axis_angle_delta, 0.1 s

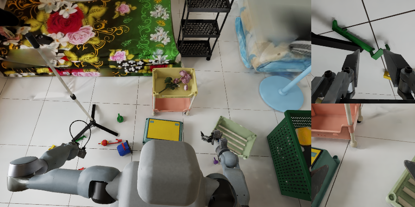R 429 -329 241, 79 21 -57, 26 -97 0, 101. L 273 607 123, 29 27 -92, -93 31 -20, 34. Camera -48 40 1535, 45 1 -89, 6 -100 2

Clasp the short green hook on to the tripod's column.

left position: 0.6 2.1 -0.3; rotation: 0.31 0.35 -0.88 9.1; gripper: 3.4
